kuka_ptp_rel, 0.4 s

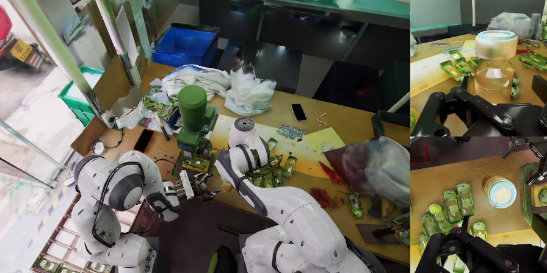R joints 15 -36 6 -150 3 113 45, 326 -177 302, -1 0 -100, 47 88 -1, 88. L joints -9 15 -24 -160 -141 105 -1, 309 -98 141, 31 -95 -10, -95 -31 1, 88. Camera -91 -37 1263, 52 -1 -86, -3 -100 -1

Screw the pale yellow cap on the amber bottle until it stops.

R: PTP_REL {A1 -0.05, A2 -0.31, A3 -0.15, A4 0.35, A5 -0.08, A6 -0.66, A7 -0.12}
R: GRIP(87.3)
L: PTP_REL {A1 0.39, A2 -2.89, A3 -0.30, A4 -1.85, A5 0.06, A6 -0.04, A7 -1.38}
